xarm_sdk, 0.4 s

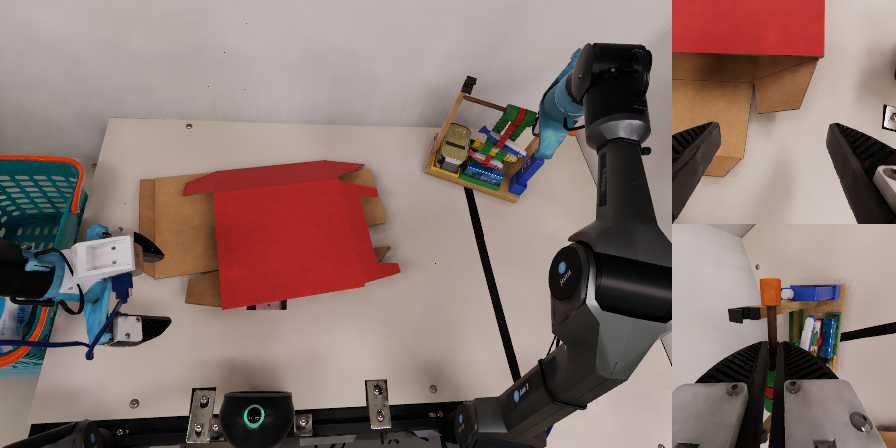R 471 -440 220, 47 -30 -83, -78 31 -55, 7. L 221 200 89, 16 -59 -79, -98 -19 -5, 92. Camera 2 -1 711, 47 -12 -88, -5 -99 10
right.set_servo_cartesian([471.5, -440.3, 219.9, -146.3, -4.9, -114.7])
right.set_gripper_position(64)
left.set_servo_cartesian([220.8, 199.6, 89.2, -176.6, -37.4, -80.8])
left.set_gripper_position(846)

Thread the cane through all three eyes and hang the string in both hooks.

right.set_servo_cartesian([471.5, -440.3, 222.0, -145.9, -4.9, -114.9])
right.set_gripper_position(0)
left.set_servo_cartesian([220.6, 199.6, 89.2, -176.6, -37.3, -80.9])
left.set_gripper_position(848)
